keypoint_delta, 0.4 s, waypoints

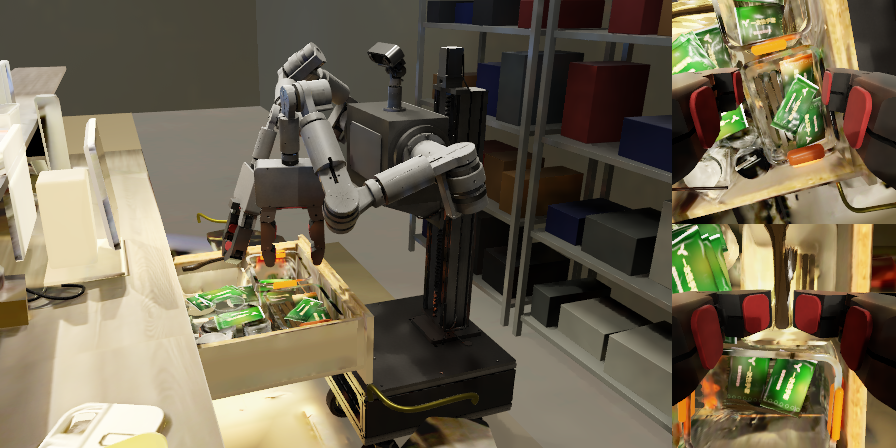R -319 723 1668, -32 94 -12, -32 1 95, 3. L -114 646 1504, 0 98 22, 100 0 2, 106. Base. Camera 676, 0 34 94, 100 0 0

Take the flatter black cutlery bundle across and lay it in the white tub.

R492547509511505512514505503 L500500500500500500500500500 B500500500
